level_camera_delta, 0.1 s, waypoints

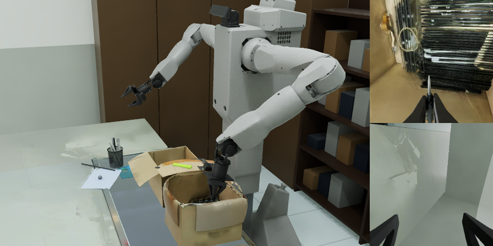R -344 688 2265, -82 49 -29, -46 -87 -17, 71. L 109 800 1359, -21 97 -11, 91 24 33, 9. Camera 974, 0 34 94, 100 0 0

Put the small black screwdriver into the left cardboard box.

R500499500500499499501 L500555510504501496492
